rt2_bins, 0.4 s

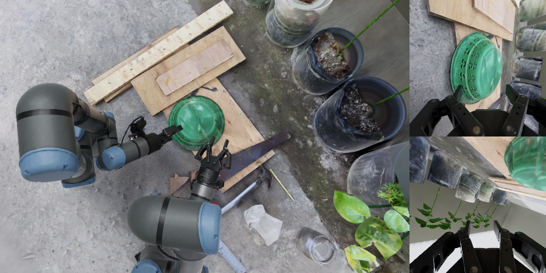R 466 -24 220, 77 64 -5, -61 70 -37, 50. L 344 112 97, 77 3 -64, 64 1 77, 88. Camera 339 -129 1202, 9 15 -99, 86 -52 0

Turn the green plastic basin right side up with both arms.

0 128 128 128 128 128 128 108 126 127 125 128 122 136 0
